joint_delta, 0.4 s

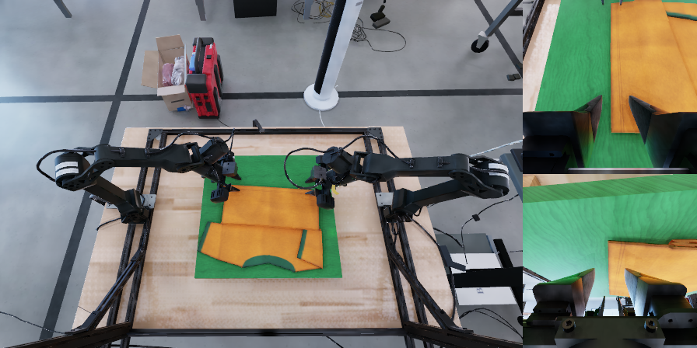R joints -18 72 38 -18 -9 -10, 74 -149 107, 4 62 -78, -100 8 1, 40. L joints 21 87 49 -18 17 20, 89 100 106, -7 -62 -79, -100 7 3, 39. Camera -259 9 931, 42 1 -91, 0 -100 -1

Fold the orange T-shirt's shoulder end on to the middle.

R500509484524500500499 L500509485523500501501
